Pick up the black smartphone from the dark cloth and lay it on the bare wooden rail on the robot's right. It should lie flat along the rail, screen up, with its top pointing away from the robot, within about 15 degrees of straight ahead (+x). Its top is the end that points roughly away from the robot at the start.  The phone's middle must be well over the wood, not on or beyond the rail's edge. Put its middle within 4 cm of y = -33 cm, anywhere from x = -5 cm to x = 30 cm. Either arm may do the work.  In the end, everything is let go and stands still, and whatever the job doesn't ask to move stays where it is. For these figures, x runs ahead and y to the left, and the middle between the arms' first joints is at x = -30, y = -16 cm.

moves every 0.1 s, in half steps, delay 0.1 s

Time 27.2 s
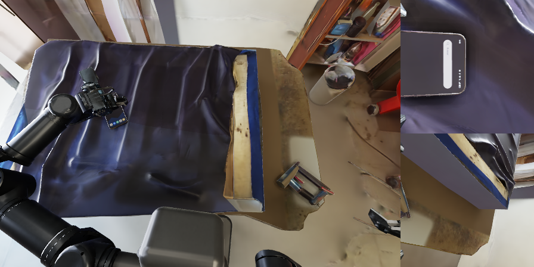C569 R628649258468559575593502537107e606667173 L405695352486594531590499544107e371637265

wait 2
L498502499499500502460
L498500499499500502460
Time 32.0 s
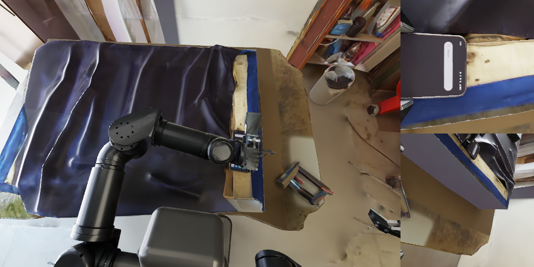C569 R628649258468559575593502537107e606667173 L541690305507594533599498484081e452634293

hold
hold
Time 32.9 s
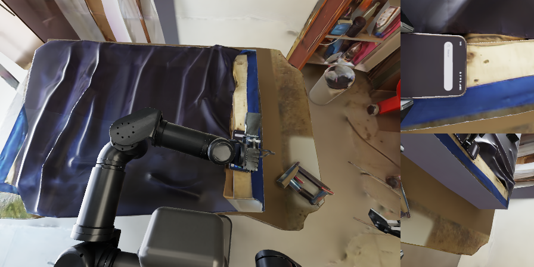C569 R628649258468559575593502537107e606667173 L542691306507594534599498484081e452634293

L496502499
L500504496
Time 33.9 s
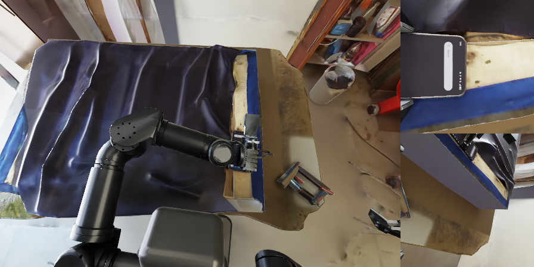C569 R628649258468559575593502537107e606667173 L541694306507594534599498485082e452632293

hold
hold
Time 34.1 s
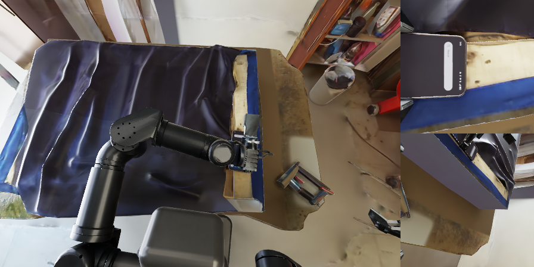C569 R628649258468559575593502537107e606667173 L541694306507594534599499484081e452632293

hold
L500500500500500500526
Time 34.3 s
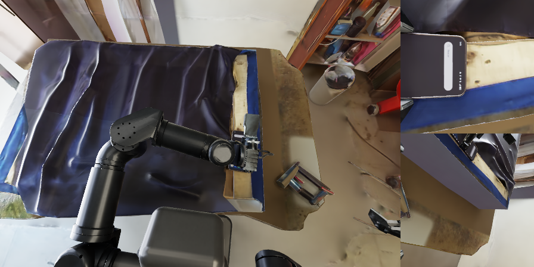C569 R628649258468559575593502537107e606667173 L541694306507594534599499484081e452632293

L500500500500500500526
L500500500500500500523
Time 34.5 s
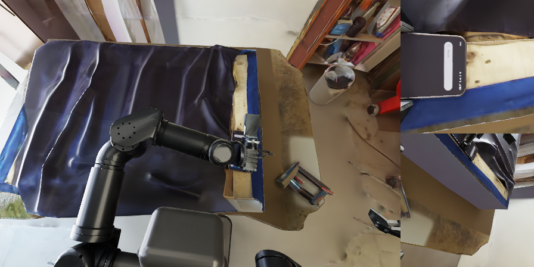C569 R628649258468559575593502537107e606667173 L541694306507594534599499484091e452632293

L500500500500500500507
hold
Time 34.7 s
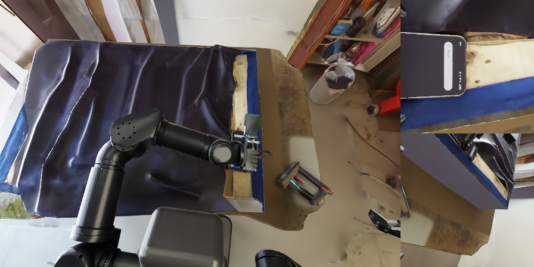C569 R628649258468559575593502537107e606667173 L541694306507594534599499484107e452632293

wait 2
L500470496
L499440493
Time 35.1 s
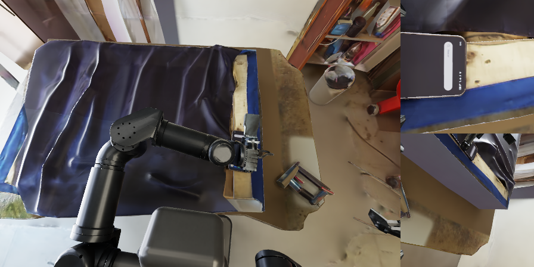C569 R628649258468559575593502537107e606667173 L541693306507594534599499484107e452632293

L492410484
L482394475
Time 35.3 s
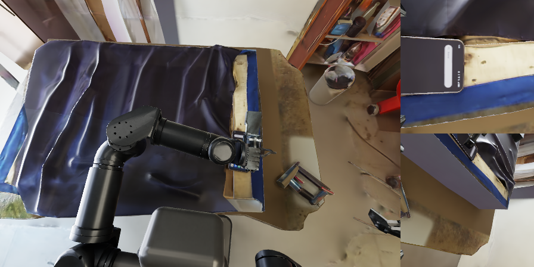C569 R628649258468559575593502537107e606667173 L541686305506594534599499485107e451629293

L490432483e487452495
L498476495e495472496
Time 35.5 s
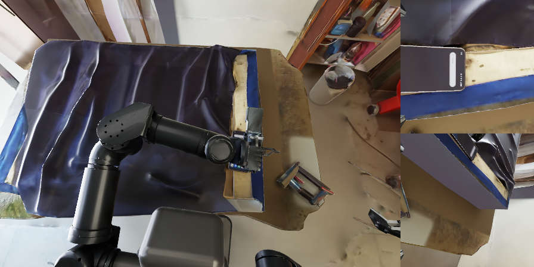C569 R628649258468559575593502537107e606667173 L539675303508594534599498484107e450624293

L496500499
L497504497
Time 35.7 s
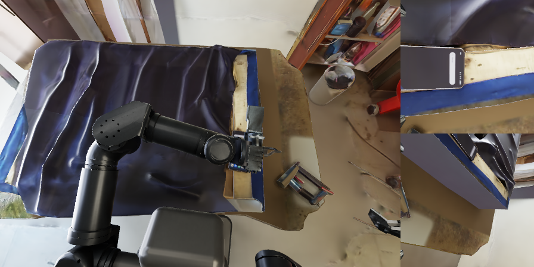C569 R628649258468559575593502537107e606667173 L539674303507593535599498484107e449622293

L497504497
L499502497
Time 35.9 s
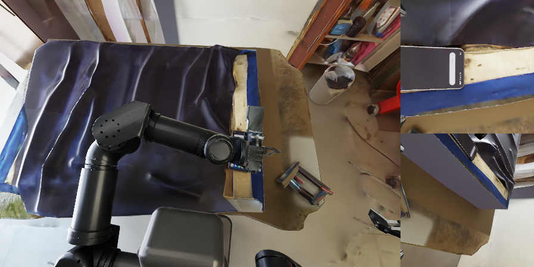C569 R628649258468559575593502537107e606667173 L539675303507594535599498484107e449622293

hold
hold
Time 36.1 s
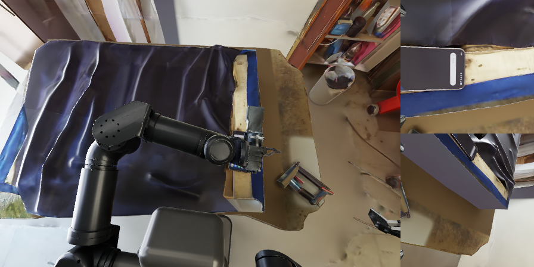C569 R628649258468559575593502537107e606667173 L539675303507594534599498484107e449622293

hold
hold
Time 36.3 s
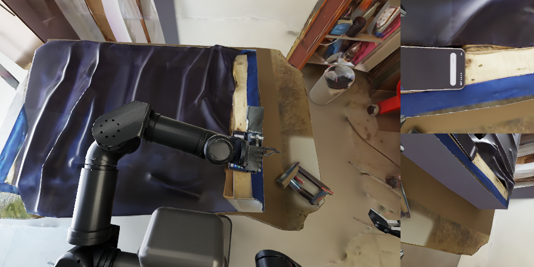C569 R628649258468559575593502537107e606667173 L539675303507594534599498484107e449622293

hold
hold
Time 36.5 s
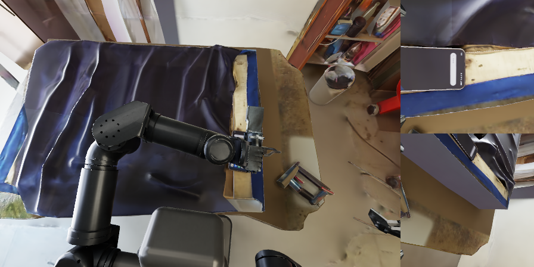C569 R628649258468559575593502537107e606667173 L539675303507594534599498484107e449622293

hold
hold
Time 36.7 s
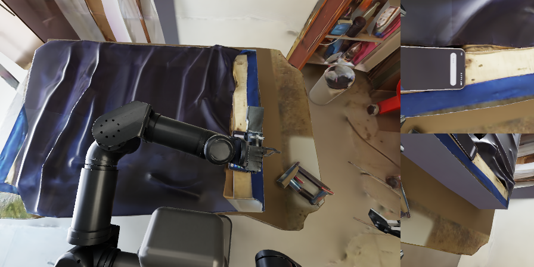C569 R628649258468559575593502537107e606667173 L539675303507594534599498484107e449622293

hold
hold
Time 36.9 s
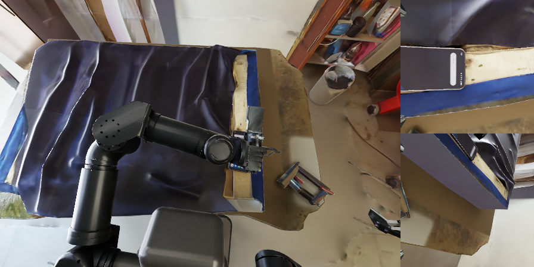C569 R628649258468559575593502537107e606667173 L539675303507594534599498484107e449622292

hold
hold
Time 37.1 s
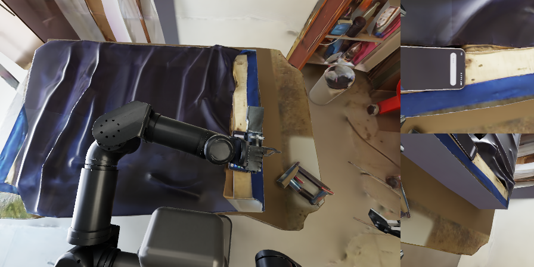C569 R628649258468559575593502537107e606667173 L539675303507594534599498484107e449622292

hold
hold
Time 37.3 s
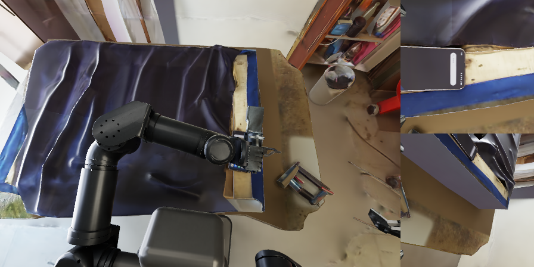C569 R628649258468559575593502537107e606667173 L539675303507594534599498484107e449622292

done
